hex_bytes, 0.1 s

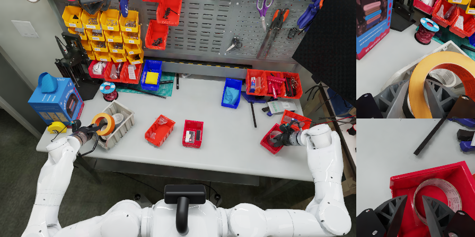R 525 1018 543, -24 87 44, 87 0 49, 22. L -432 962 577, 3 63 77, 92 -33 23, 22. Camera 1089, 1 84 55, 100 -1 0

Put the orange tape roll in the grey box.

7F57FA80D800800800B727EC7F980F8067F7805FFF
